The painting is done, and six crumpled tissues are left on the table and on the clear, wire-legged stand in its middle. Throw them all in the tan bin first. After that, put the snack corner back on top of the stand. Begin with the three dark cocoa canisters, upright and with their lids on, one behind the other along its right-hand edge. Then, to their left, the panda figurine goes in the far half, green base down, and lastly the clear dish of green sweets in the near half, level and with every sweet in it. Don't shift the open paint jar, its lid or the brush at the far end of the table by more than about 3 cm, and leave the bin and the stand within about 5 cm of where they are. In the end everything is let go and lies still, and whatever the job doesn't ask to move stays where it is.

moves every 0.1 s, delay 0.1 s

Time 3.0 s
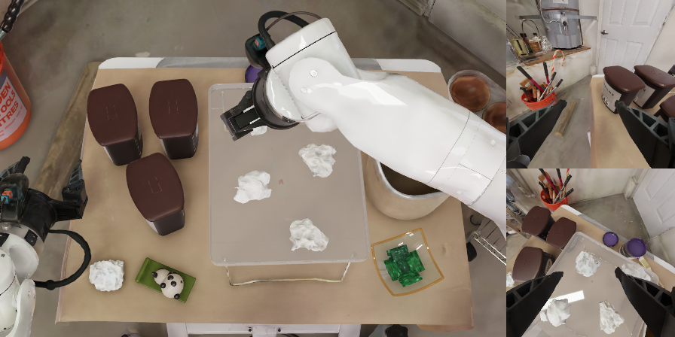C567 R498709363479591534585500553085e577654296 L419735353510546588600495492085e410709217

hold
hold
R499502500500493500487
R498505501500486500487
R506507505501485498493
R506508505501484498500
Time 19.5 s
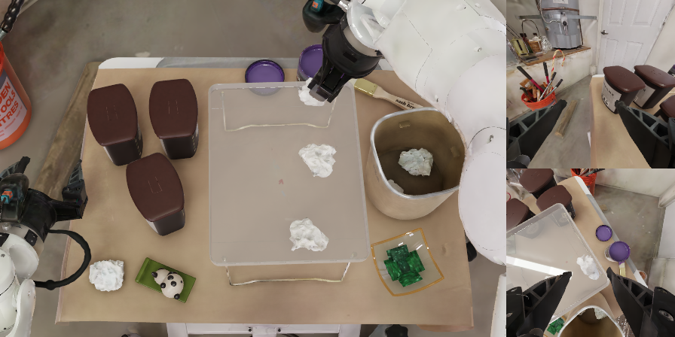C567 R520710374475596513548501588057e553618294 L419735353510546588600495492085e410709217

R499504501500483499500
R499504501500483500500
R499505501500483500500
R498506501500483500500
R498508502501484500500
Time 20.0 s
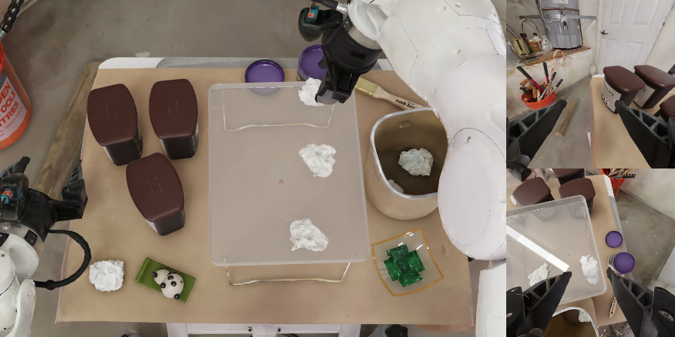C567 R519713374473596504517501599057e550626297 L419735353510546588600495492085e410709217

R497514502501488500500
R495519501500491500500
R496513500500495500460
R499504501500499500460
R500499502501500500475
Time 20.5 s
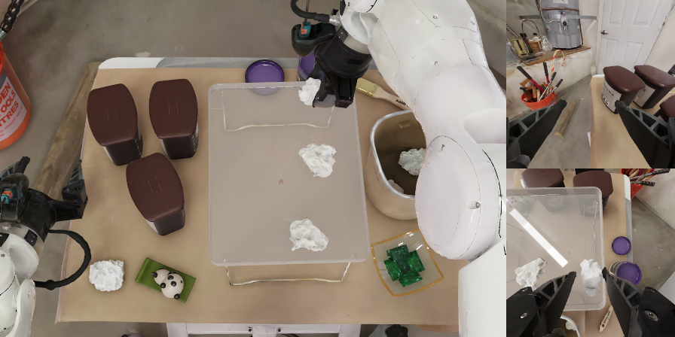C567 R518719374472596500500501600033e548634299 L419735353510546588600495492085e410709217

R500500500501500500494
hold
hold
hold
R504488499500502500506
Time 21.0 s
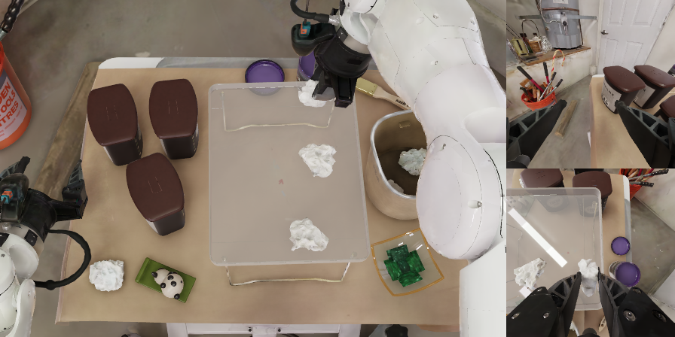C567 R518719374472596500500500600021e549632299 L419735353510546588600495492085e410709217

R507476497500504500500
R512474494500507501500
R515481491500510502500
R517485489500510502500
R516485488500510502500
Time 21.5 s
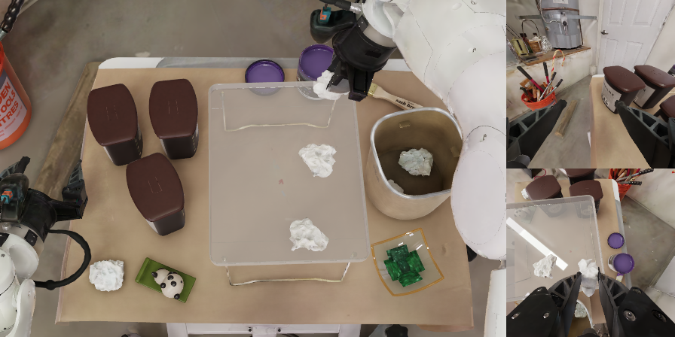C567 R523709372470595504512500599021e553622295 L419735353510546588600495492085e410709217

R509491493500506501500
R503498497
R499501498
hold
hold
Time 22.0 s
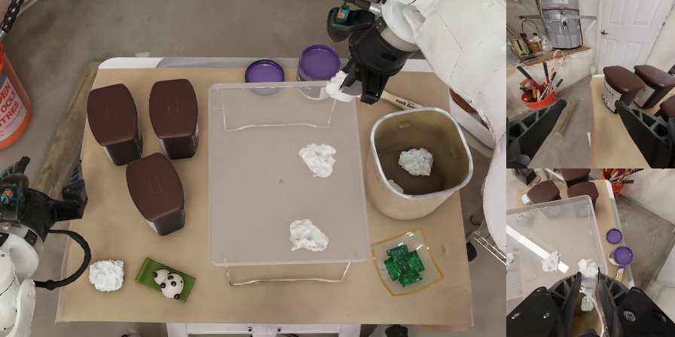C567 R527706370470595506519500598021e557616292 L419735353510546588600495492085e410709217

hold
hold
R506502500500502500500e504499499
R521506497501506501500e514495495
R538512492502512501500e527490489
R549518484501516502500e536489484
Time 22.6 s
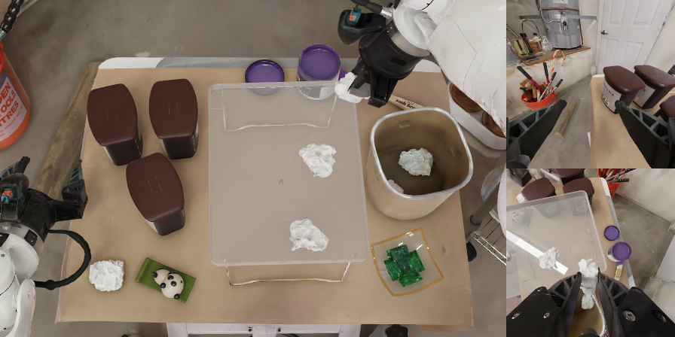C567 R532708370469595510526498597021e562615291 L419735353510546588600495492085e410709217

R548522475500517503500e540490480
R543524469500517503500e540492477
R531523466499514504500e536494477
R519519469499510503500e528497481
R509511479499506502500e517498487
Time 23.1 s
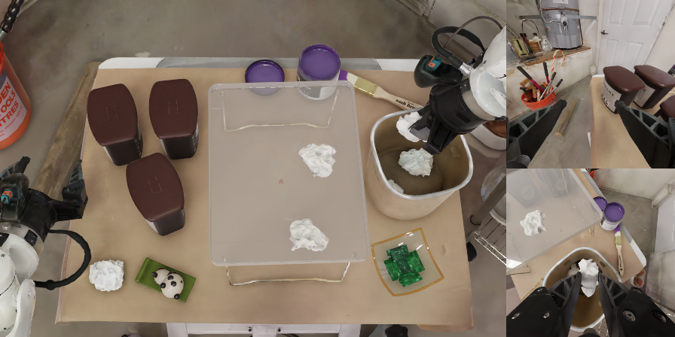C567 R555719358469593520552499585021e580610282 L419735353510546588600495492085e410709217

R501504491e507499494
hold
hold
hold
hold
R500496499500501500540
